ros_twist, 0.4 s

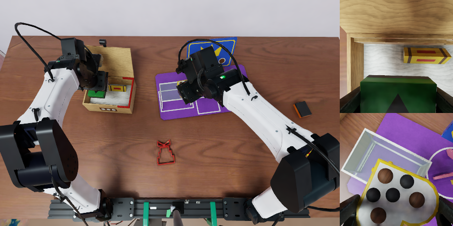R 401 -35 159, 41 29 -86, 57 -82 -1, 69. L 438 298 121, 37 -2 -93, -7 -100 -1, 58. Camera 67 36 793, 35 -1 -94, 0 -100 1

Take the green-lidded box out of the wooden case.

right_twist: {linear: {x: 0.008, y: -0.043, z: 0.038}, angular: {x: -0.07, y: 0.02, z: 0.13}}
right_gripper: {position: 0.028}
left_twist: {linear: {x: -0.027, y: -0.063, z: -0.002}, angular: {x: 0.01, y: 0.00, z: -0.24}}
left_gripper: {position: 0.017}
